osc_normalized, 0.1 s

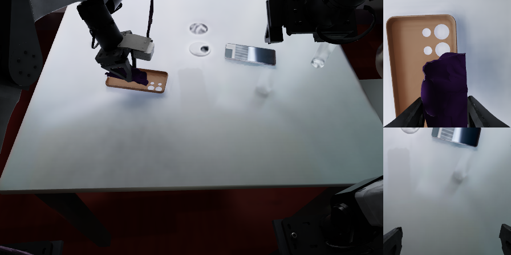R 299 -239 263, 47 -1 -88, -1 -100 1, 88. L 438 84 53, -14 -32 -94, -96 27 5, 37. Camera -88 3 566, 55 -10 -83, -10 -99 5

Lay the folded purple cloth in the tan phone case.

[0.000, 0.000, 0.000, 0.000, 0.000, 0.000, -1.00, 0.016, -0.009, -0.001, 0.000, 0.000, 0.007, 0.23]
